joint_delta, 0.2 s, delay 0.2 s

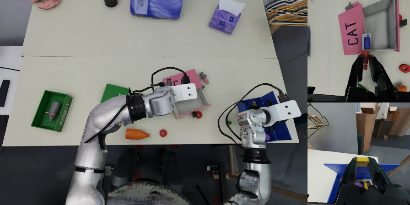R joints -39 -53 23 19 75 5 -79, 354 -405 140, 34 -89 -31, -93 -36 1, 24. L joints -93 21 -71 20 -57 71 -17, 355 -14 99, 36 -23 -91, -89 -37 -26, 14. Camera 146 34 691, 27 2 -96, 19 -98 3

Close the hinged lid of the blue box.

R556561565414382406399498 L545392605612473495643486
